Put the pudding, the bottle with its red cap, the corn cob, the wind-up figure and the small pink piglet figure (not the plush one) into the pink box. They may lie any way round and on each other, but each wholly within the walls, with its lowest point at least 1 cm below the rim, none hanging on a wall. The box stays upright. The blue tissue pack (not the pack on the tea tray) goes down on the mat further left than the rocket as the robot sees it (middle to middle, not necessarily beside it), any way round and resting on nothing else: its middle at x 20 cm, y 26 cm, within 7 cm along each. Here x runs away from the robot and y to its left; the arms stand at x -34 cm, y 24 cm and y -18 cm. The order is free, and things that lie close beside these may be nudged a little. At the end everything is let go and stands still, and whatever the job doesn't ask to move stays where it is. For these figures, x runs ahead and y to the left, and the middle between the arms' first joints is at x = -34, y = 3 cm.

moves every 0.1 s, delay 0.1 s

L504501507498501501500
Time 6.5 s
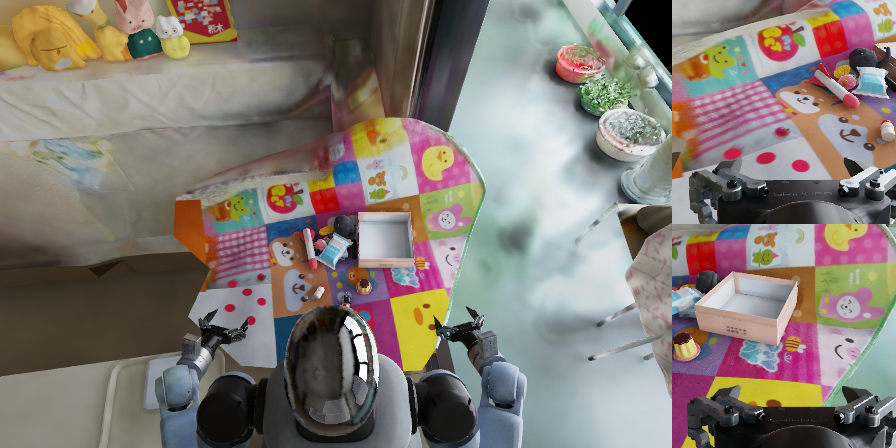C560 R581804349480558579597500525104e569764202 L418803346523561576596498473104e424767204

L509503513497501501500
L524504520495503503500e463506518
L536508521492504503500e412474524
L549508520491506504489
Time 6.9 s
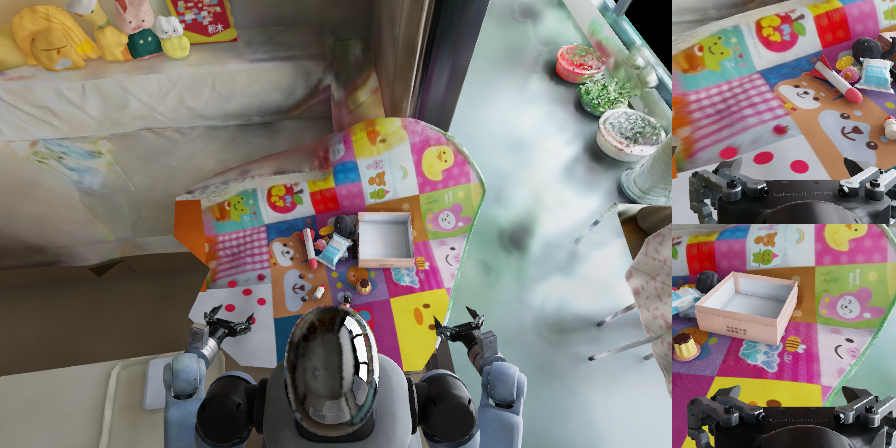C560 R581804349480558579597500525104e569764202 L426803355522566572596499472102e403762216

L554518512488507505489e371441579
L559521510487508506480e394456607
L559521510487508506486e423475625
L556517511488508507479e459499621
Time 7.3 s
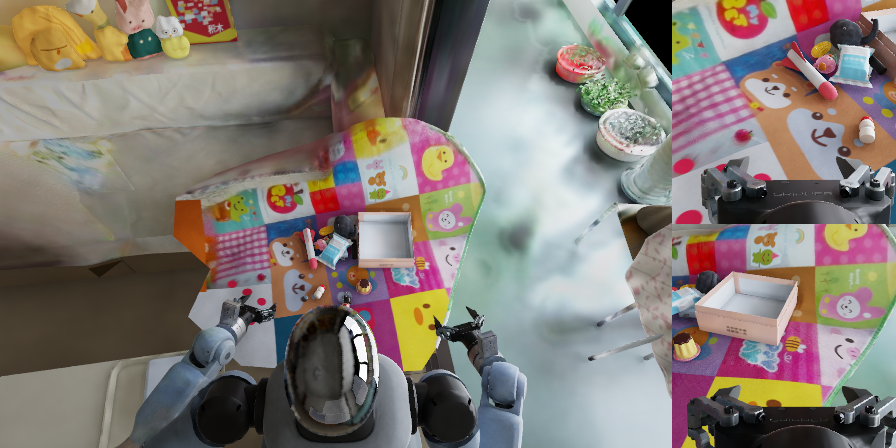C560 R581804349480558579597500525104e569764202 L445810359523577559594498466084e373751241

L551514514489507507486e486512613
L553513517490506506480e503515614
L556516518489506507486e515513621
L558518519488507508487e527512619
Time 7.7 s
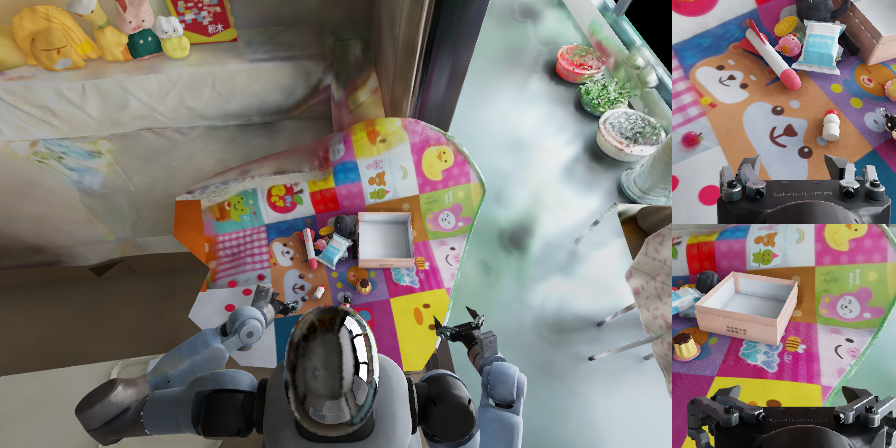C560 R581804349480558579597500525104e569764202 L461815362522585547592497462061e368754279

L557518520489508509493e537509613
L541517519492507508500e533502583
L520514518497504505500
L503511509498500502500
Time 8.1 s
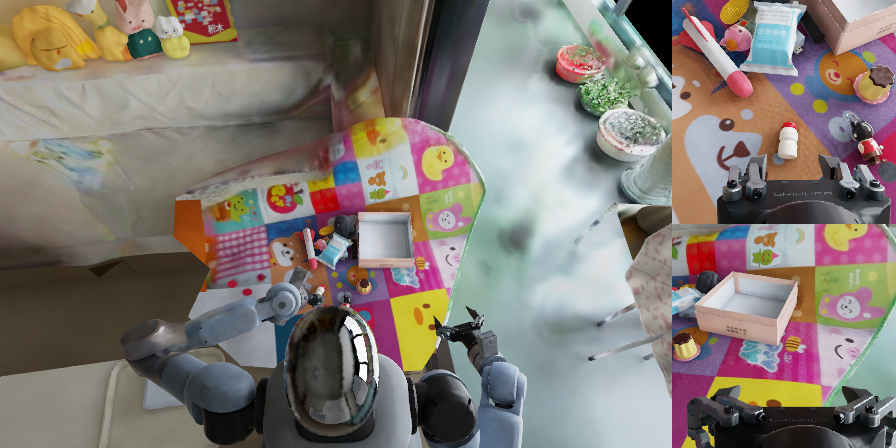C560 R581804349480558579597500525104e569764202 L478821368518592535589500455055e377757308

L501505502e502496507
Le499495504
hold
hold
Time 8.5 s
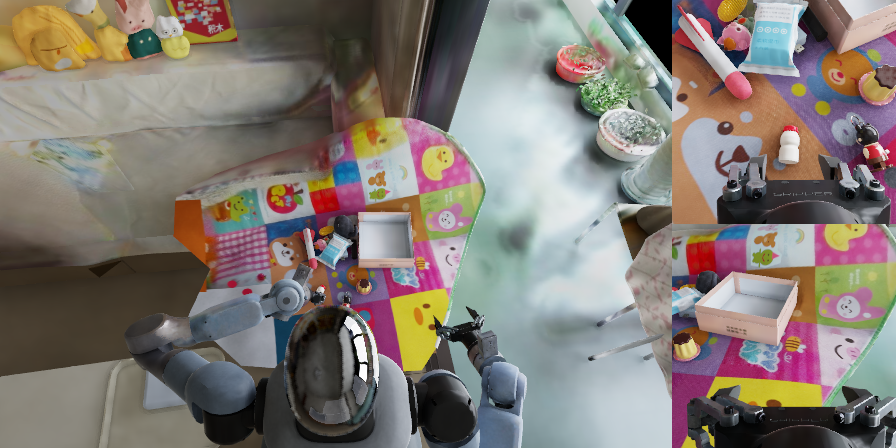C560 R581804349480558579597500525104e569764202 L478822369518592534589499455055e379757311

hold
L501509505
L503518509
L506526511e507499512
L506529510e508496515
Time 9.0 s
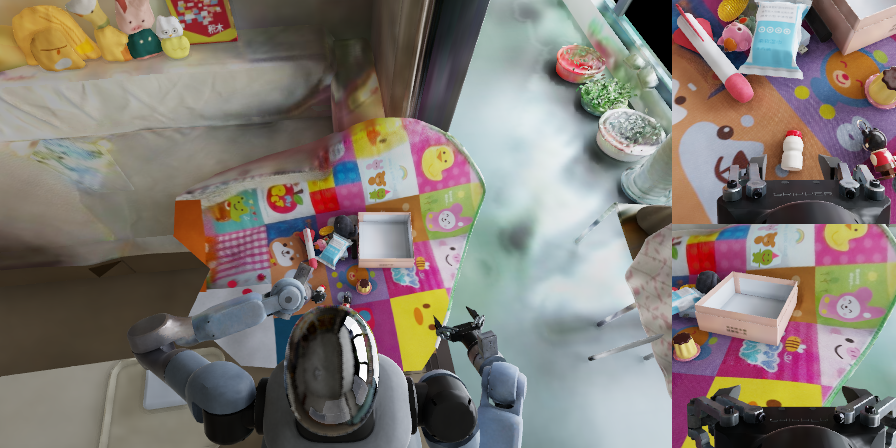C560 R581804349480558579597500525104e569764202 L480828372518592534589499455055e380758312

L503522510
L503516507
L503508504500500500460e503495509
L501503500500500500460e501493507
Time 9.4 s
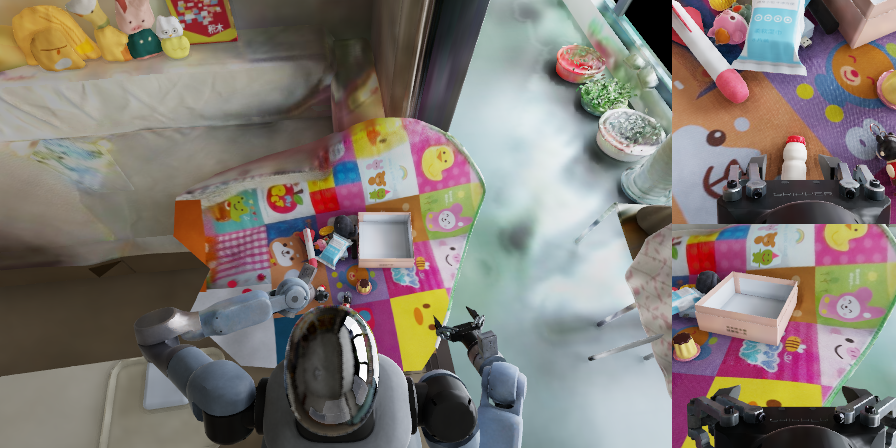C560 R581804349480558579597500525104e569764202 L481835375518592534589499455044e382757316

L500499501500501501460
L500500500500501500474
L500500500500500500478
L500500500500500500478
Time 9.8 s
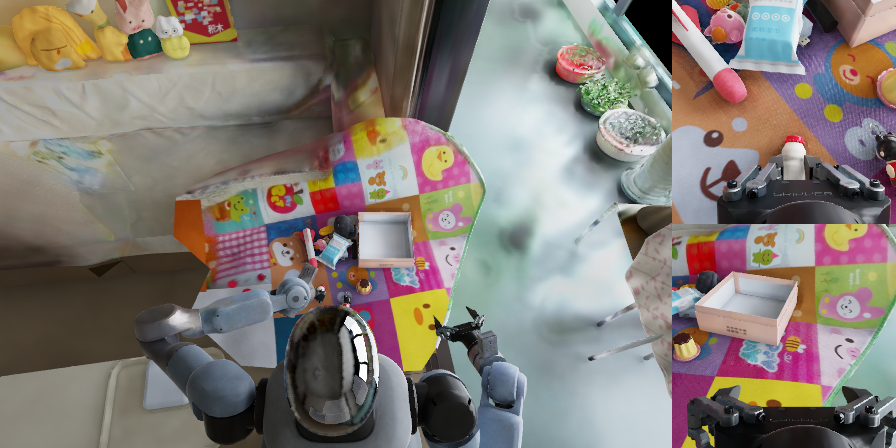C560 R581804349480558579597500525104e569764202 L481835375518592534589499455022e382756317

L500500500500500500479
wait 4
L502492502
L504484503
L515471512
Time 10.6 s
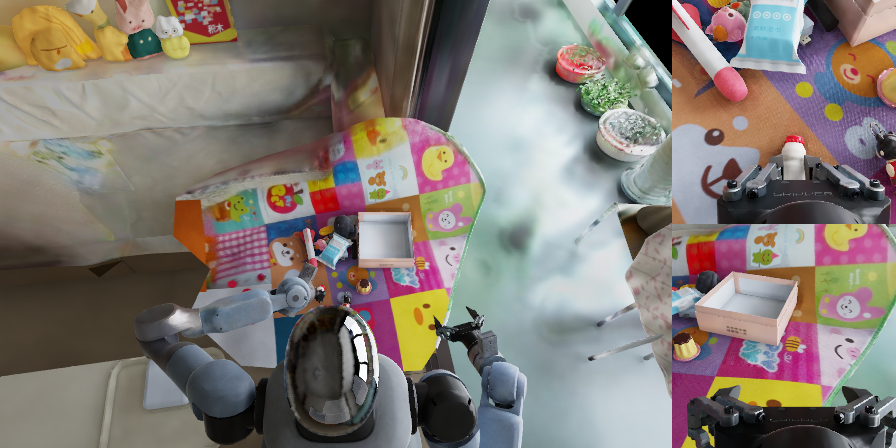C560 R581804349480558579597500525104e569764202 L482832375517593533589499455021e384754321

L525463518501499499490e516482533
L536458529501496498490e526478543
L538459536501495498490
L545464539500495497490
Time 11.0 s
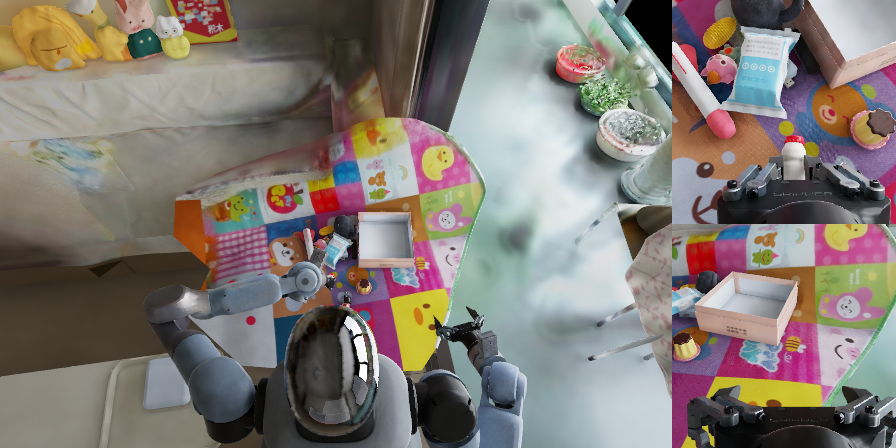C560 R581804349480558579597500525104e569764202 L496817385518593533591496460021e395749334

L546468541500494497490
L549475542500493497490e549479539
L550482543499493497490e551475536
L548495544500494499490
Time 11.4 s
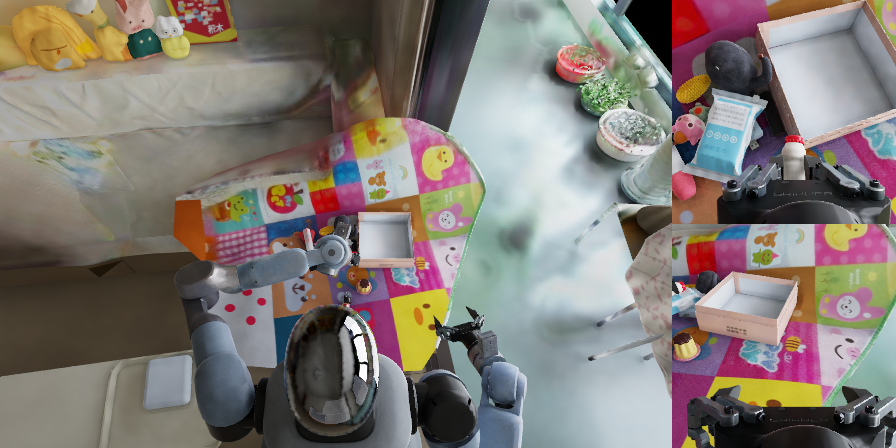C560 R581804349480558579597500525104e569764202 L515808399520592533594492467021e412746346

L547507542499494498490
L539524533498494498490
L528534528499494499490e539501507
L517541516499495499490e527504503
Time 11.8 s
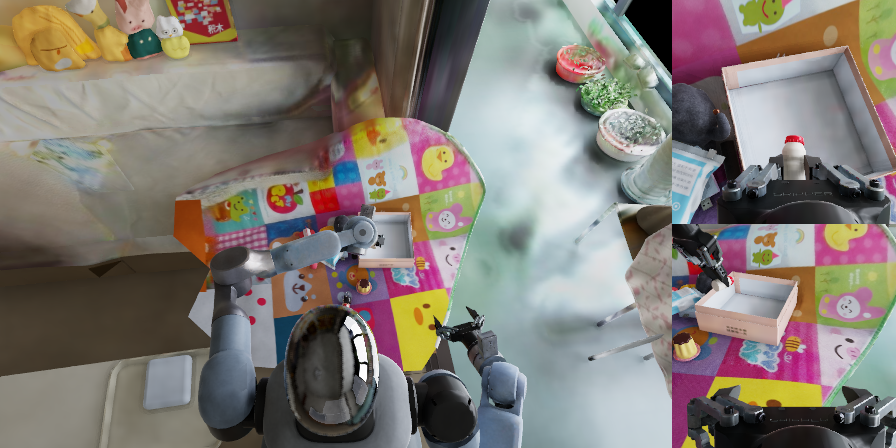C560 R581804349480558579597500525104e569764202 L532815413521592533596488474021e430745352

L508539511499496500490
L503535506
L502531502
L500522500
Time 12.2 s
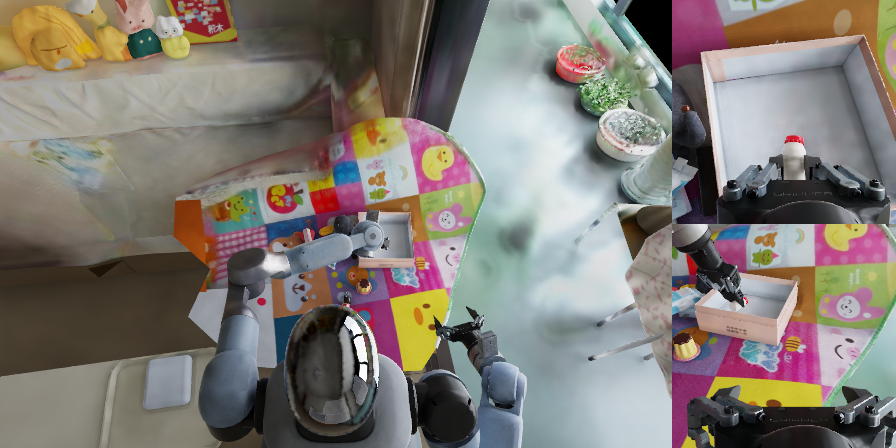C560 R581804349480558579597500525104e569764202 L535830416520592534596487477021e438748352

L500516499
L501508499500500500515
L501503499500500500515e500497501
L501501499500500500513e500496502
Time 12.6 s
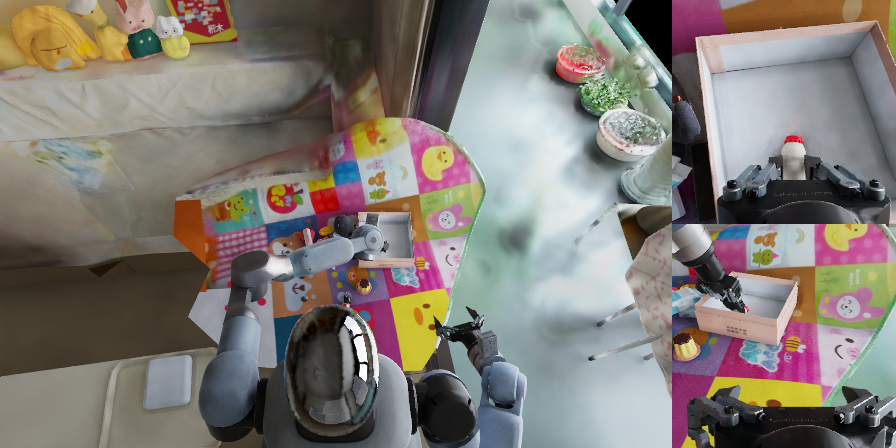C560 R581804349480558579597500525104e569764202 L535833416520592533597487477031e439749352

L501499500500500500505
hold
hold
hold
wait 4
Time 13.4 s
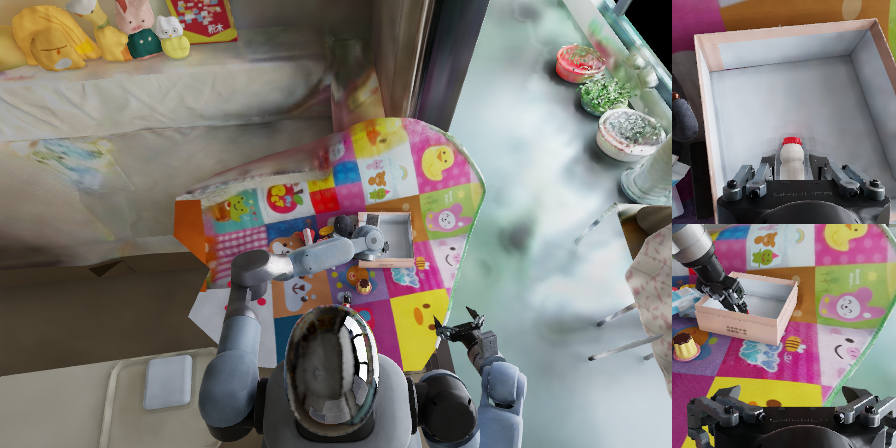C560 R581804349480558579597500525104e569764202 L535833416520592533597487477035e438748352

L498491499
L497482498
L493465497501501500500
L490453495501503501500
L480450492502506502514
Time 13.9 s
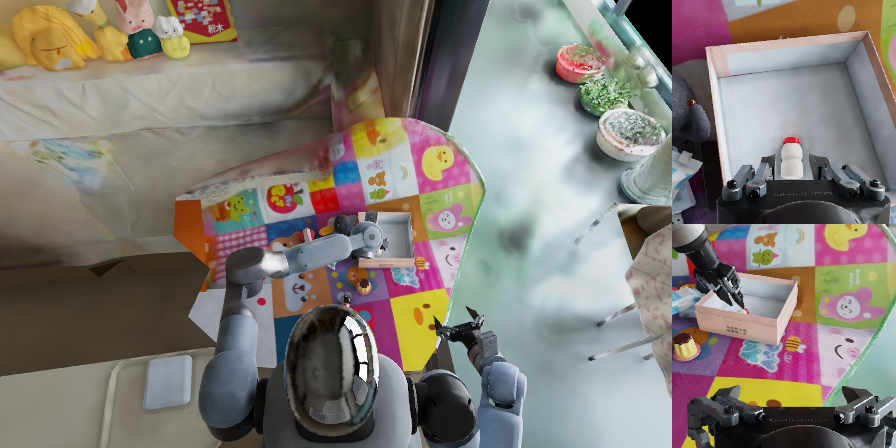C560 R581804349480558579597500525104e569764202 L532821414519592533596488476035e432744353

L472454489502507502514
L454473483502508503530
L444487480503509503523e441481486
L436504477502509504535e437484480
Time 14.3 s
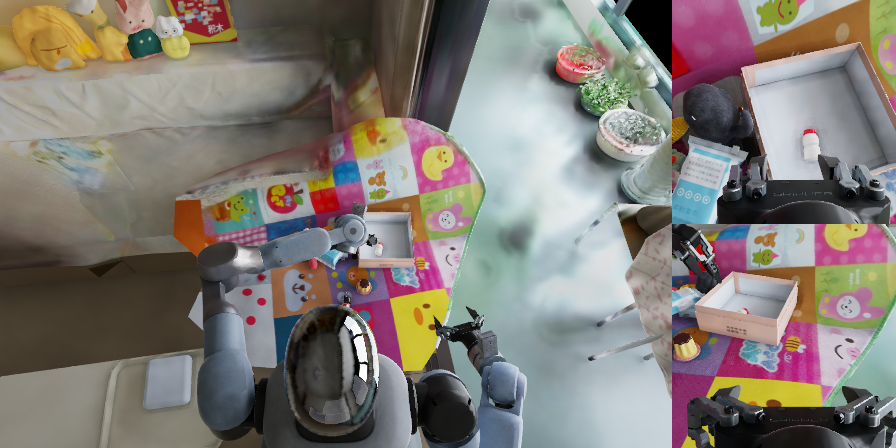C560 R581804349480558579597500525104e569764202 L512809408520592534593493465069e412736349

L436511476502510505525
L444517478501509504521
L451518481501507503510
L468518486500505503505e476486486
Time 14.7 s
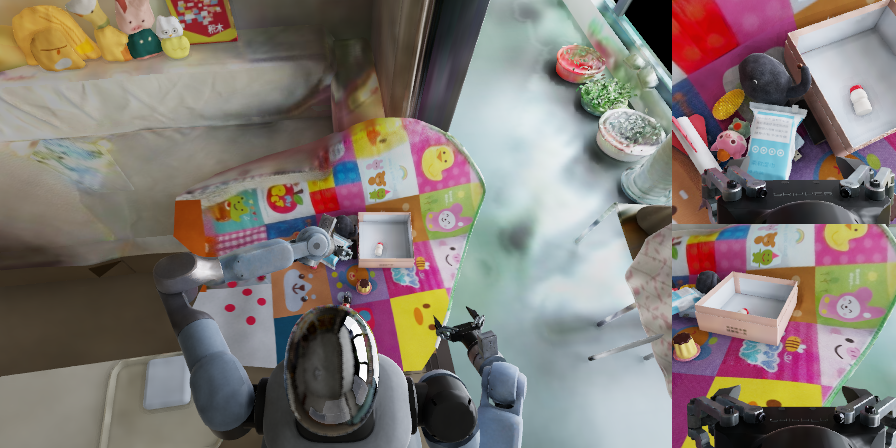C560 R581804349480558579597500525104e569764202 L492813402519592535589498455093e396732342

L480517491499504502500e489482495
L491507498
L493503500
hold
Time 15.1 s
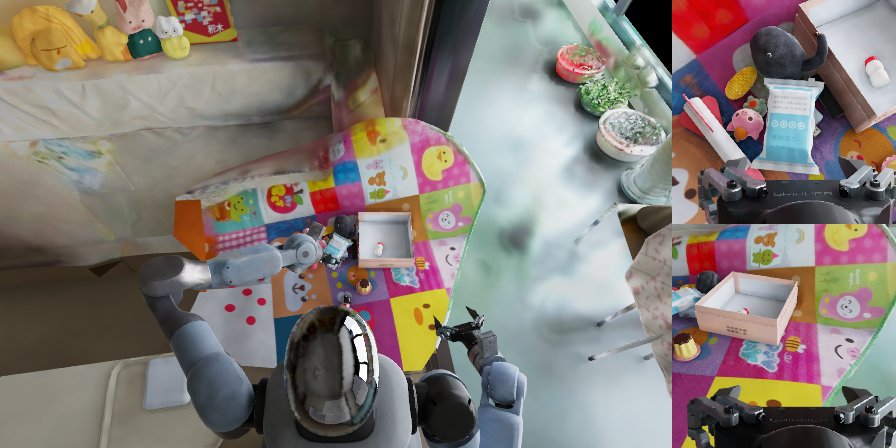C560 R581804349480558579597500525104e569764202 L487817400519592533588499452094e391728339

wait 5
L500507502
L501514504
L503525506
L505531508e516499512
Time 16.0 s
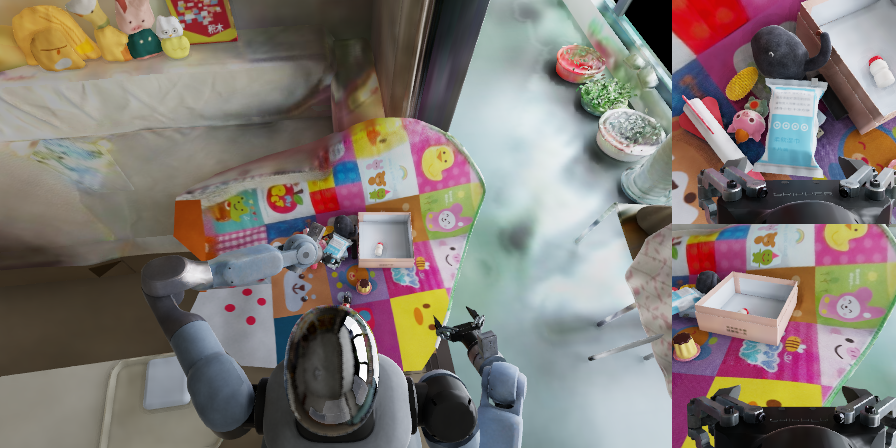C560 R581804349480558579597500525104e569764202 L488822402519592534588499452094e393729340

L505530508e517496513
L501524510
L501517509
L502514504
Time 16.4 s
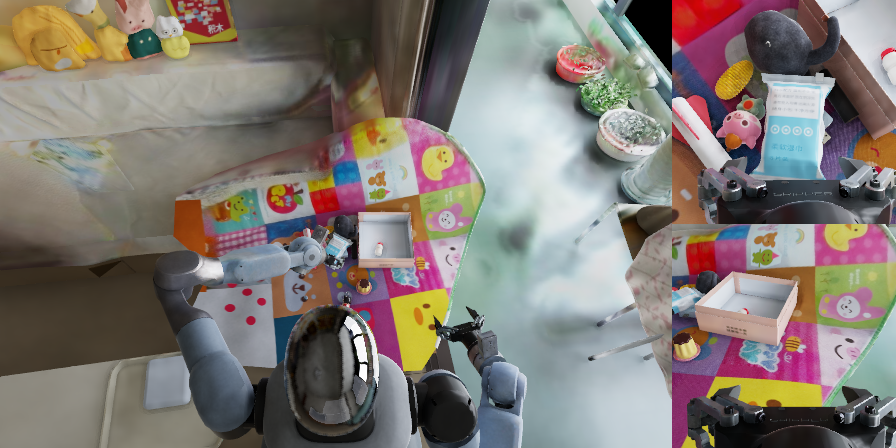C560 R581804349480558579597500525104e569764202 L490832405519592534588499452094e398729344

L502508502500500500460e507494506
L501503500500500500460e505492505
L499500501500500501460
L500500500500500500460
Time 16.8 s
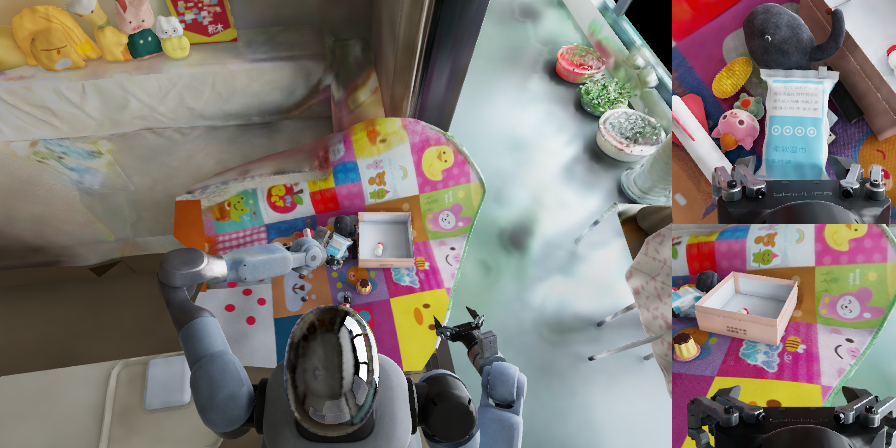C560 R581804349480558579597500525104e569764202 L490833406519592534588499452077e399729345

L500500500500500500460
L500500500500500500460
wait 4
L499491499
L498481498
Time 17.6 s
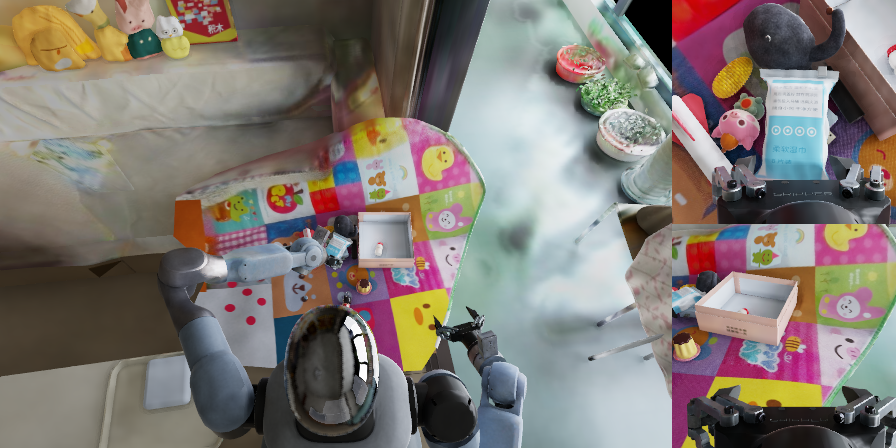C560 R581804349480558579597500525104e569764202 L490833405519592533588499452077e399727345

L498474498
L499472498e496477500
L500483498e499482501
L499493501
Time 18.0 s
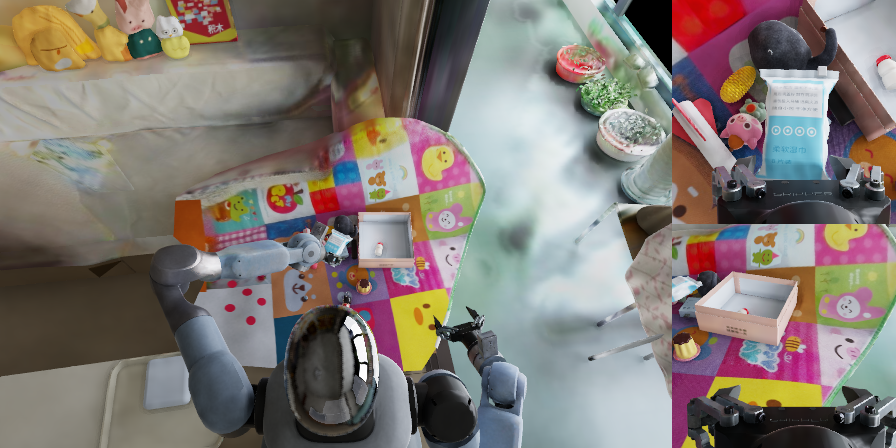C560 R581804349480558579597500525104e569764202 L489823405519592534588499452077e397723344

hold
hold
hold
L498492499499497501490
L497485499499495502490
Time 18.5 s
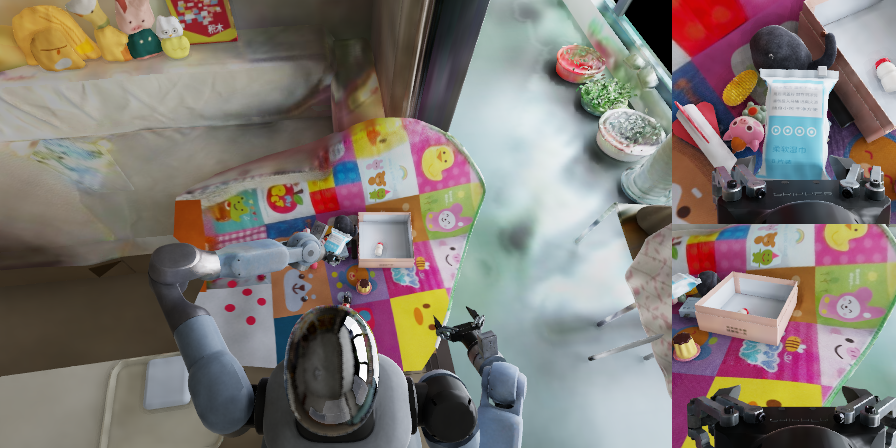C560 R581804349480558579597500525104e569764202 L488823404518593533589499454077e397720344

L486476499499492503490
L474474496498490503490e490478494
L456481496498486504490e482480488
L443490494497483506490
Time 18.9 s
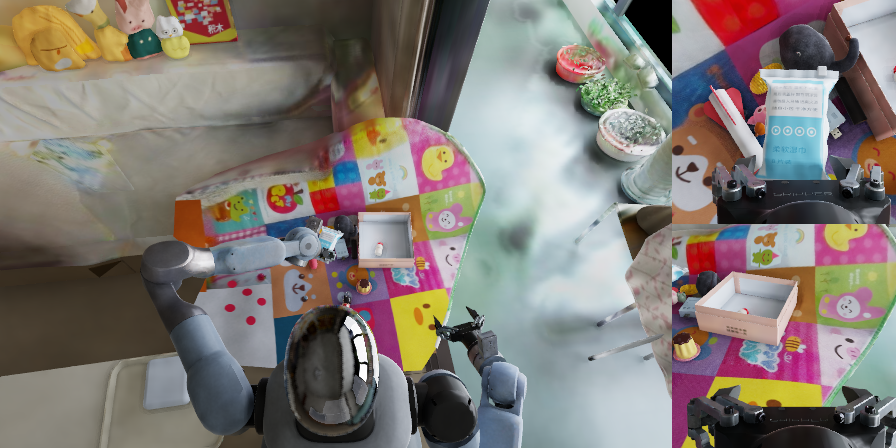C560 R581804349480558579597500525104e569764202 L474815402506595531596503472077e392715341

L440504491496483506490
L443511492497484505490
L449519491496485505490
L455523491496486505490
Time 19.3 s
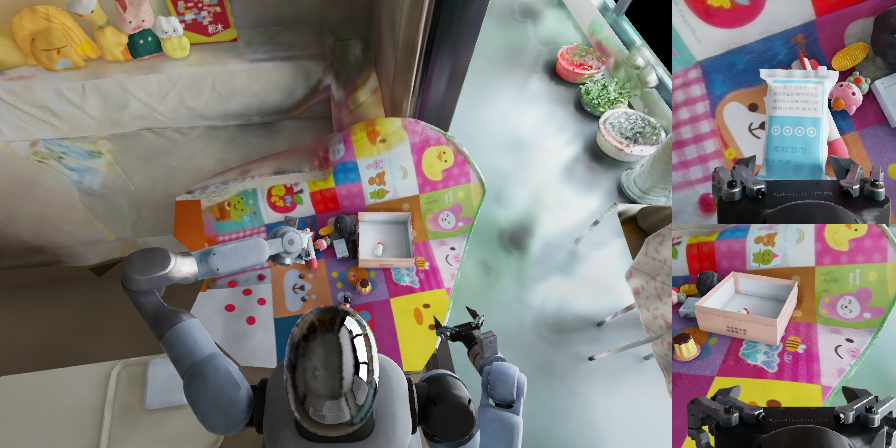C560 R581804349480558579597500525104e569764202 L455818400494596527599509491077e386714337

L465526494497489504490e494517494
L471528496498491503490e495520495
L482526497499495501490
L488523498
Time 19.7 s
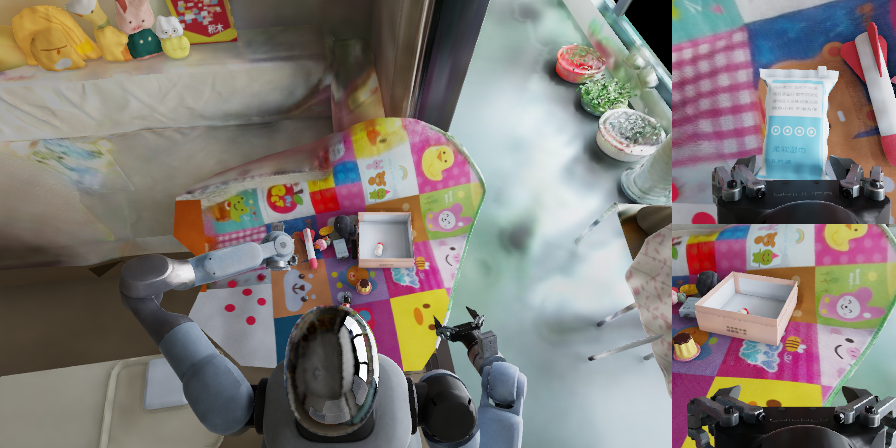C560 R581804349480558579597500525104e569764202 L444828398487596523599513503077e384719334

L493519499
L496515498
L498508500500499501526
L500503500500499501526
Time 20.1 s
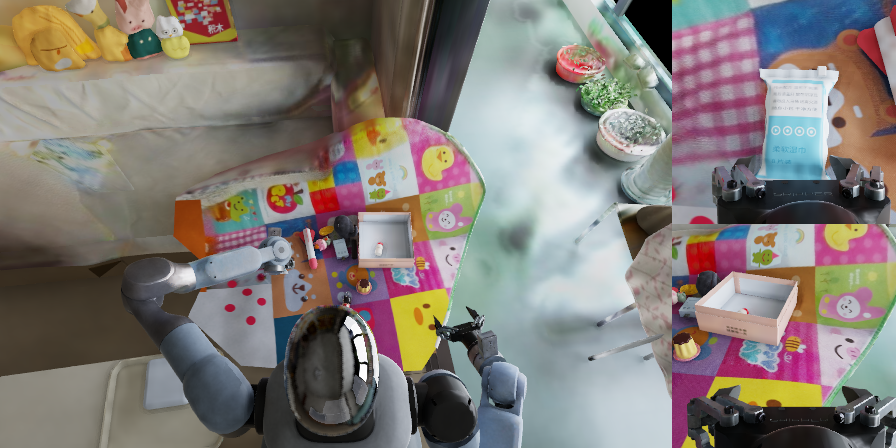C560 R581804349480558579597500525104e569764202 L442834398487596523599513504087e384721334

L500501500500500500522
L500501500500500500508
hold
hold
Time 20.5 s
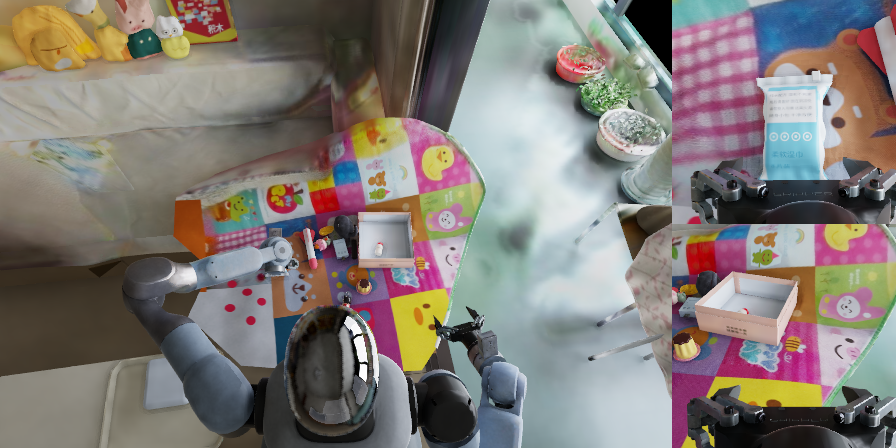C560 R581804349480558579597500525104e571764203 L442834398486596523599513504102e384721334

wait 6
R495501506498501500500 L500492499
R490502512495502500500 L500484498
R471501517493502501500e564480513 L497469497
R459503518490503501500e619442528 L492459496
R444513509484503500493e635438561 L482450495
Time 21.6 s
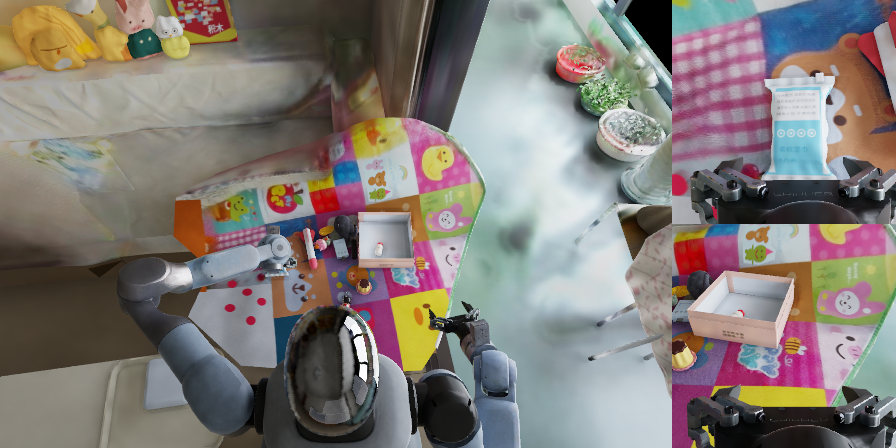C560 R575804356484563576598503519104e587761211 L440824396486596523599514504102e380717330

R437518506481504500493e622460599 L474446493
R430521501478505499486e599488628 L469452494e474485466
R428523498476505498490e565521643 L470460495e478489467
R429524495475505496485e528548648 L476474495
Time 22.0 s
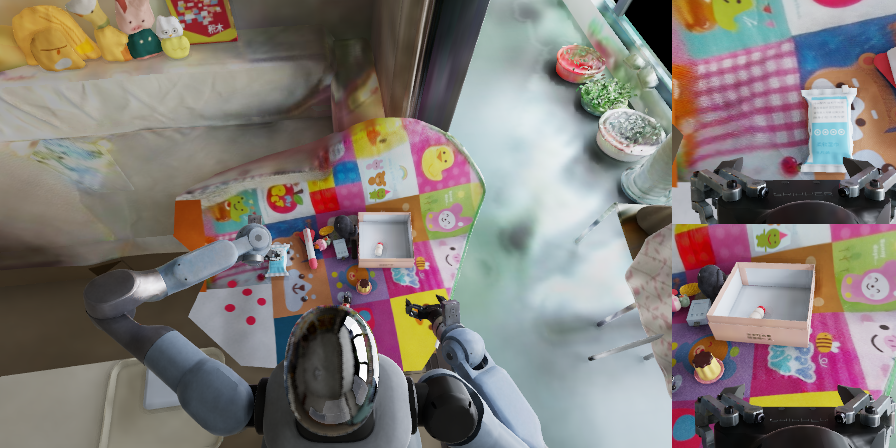C560 R553809362485575564599512509089e615759241 L427805393486596523599513504102e371711319

R431522495474504495489e489568644 L481481498
R430520497475503494484e490535665 L491490498
R426516502477502495489e497479693 L497495499
R431516503478503494484e491436699 L502499499e502489502
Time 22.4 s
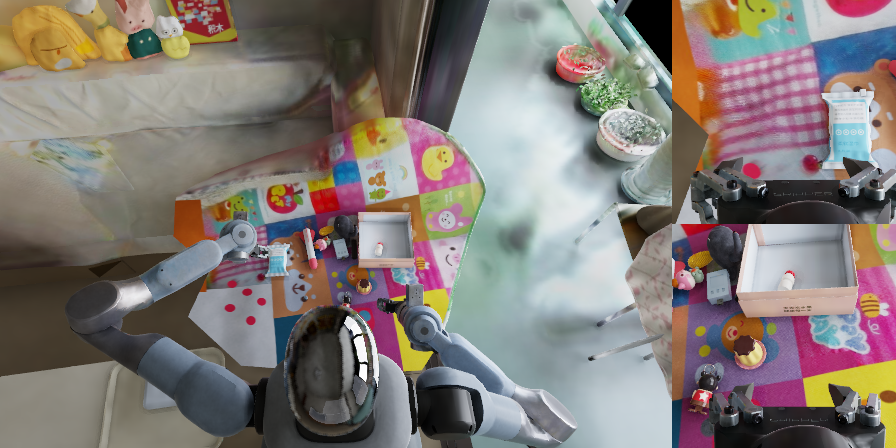C560 R531814361484586548598518501074e616766277 L423801393486596523599513504102e368709314

R441519503477505491489e473424683 Le502487502
R451522505477507489492e456428657
R459522511480508488500e445440626
R474517517487507490500e453457581
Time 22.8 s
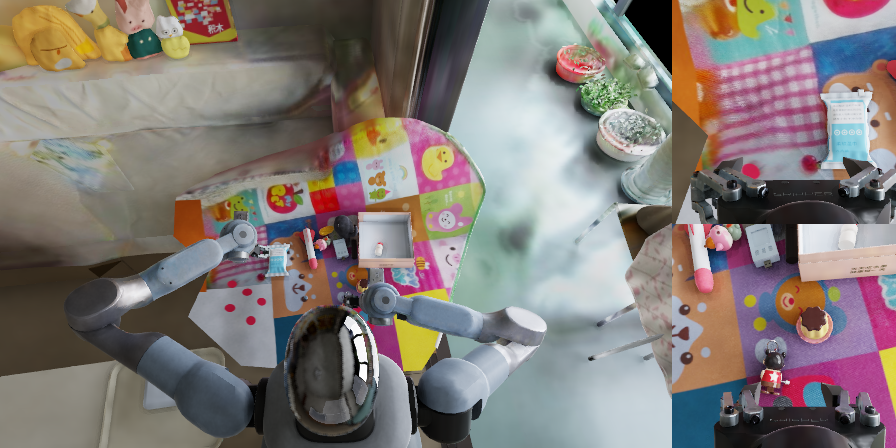C560 R506821360490597521599512491063e606755322 L424801393486596523599513504102e369706314

R487511518495504495500
R496508506497502499500 Le502491501
R498503502e497495505 Le502492501
Re499494503
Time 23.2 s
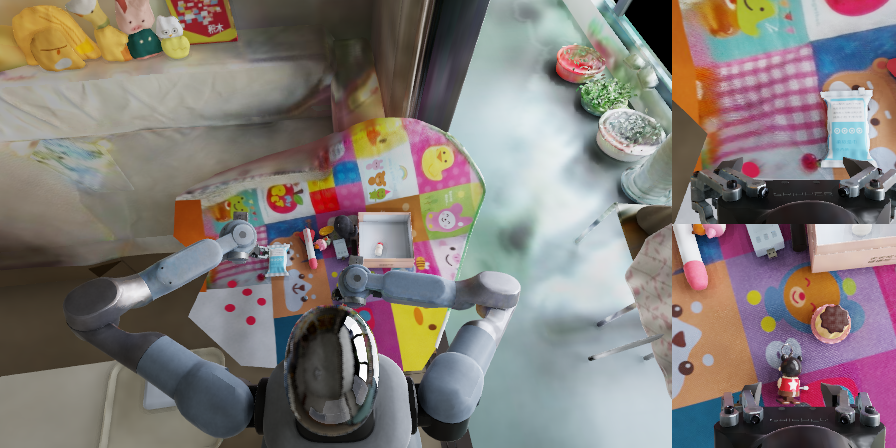C560 R504824363493598518599509488063e598748336 L423801393486596523599513504102e369705314

hold
hold
hold
hold
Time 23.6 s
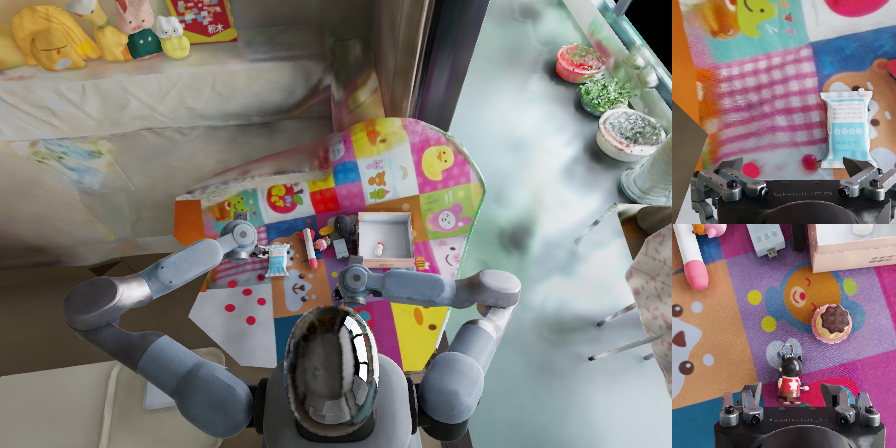C560 R504824363493598518599509488063e598747336 L423801393486596523599513504102e369705315

hold
hold
hold
R499510501
R499520503
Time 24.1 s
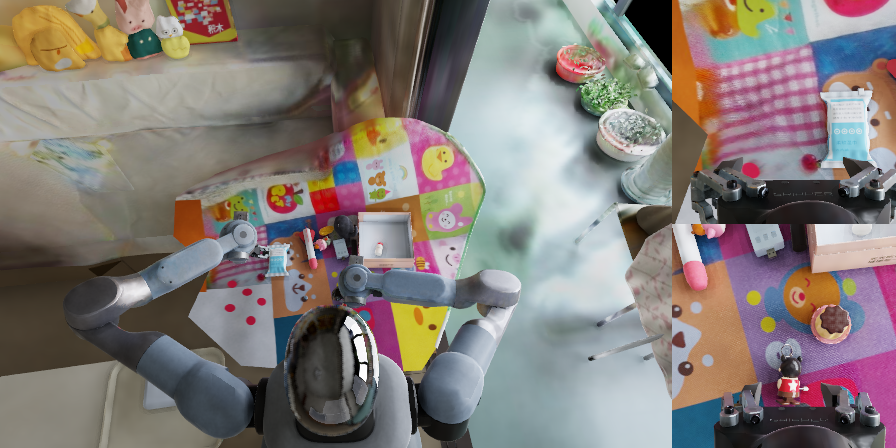C560 R504824364493598519599510488063e598747336 L423801393486596523599513504102e369704315

R499528502e495497505
R498530503e494494508
R500522505
R500517503
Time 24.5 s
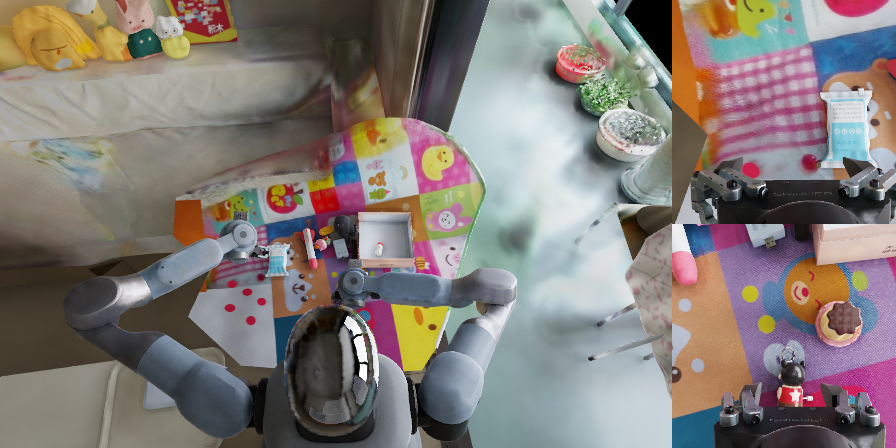C560 R504835365493598518599509488063e597747338 L423801393486596523599513504102e369704315

R498509500500500499460
R499504498500500499460e497495505
R499500499500500500460e499493504
R499499500500499500466
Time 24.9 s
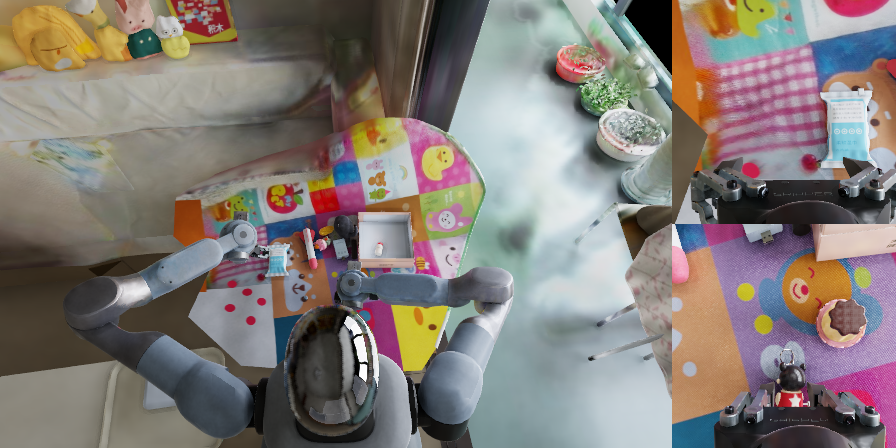C560 R504837365494598518599509487028e596747338 L423801393486596523599513504102e369704315

R499500499500499500473
R499500499500499500473
R499500499500500500473
hold
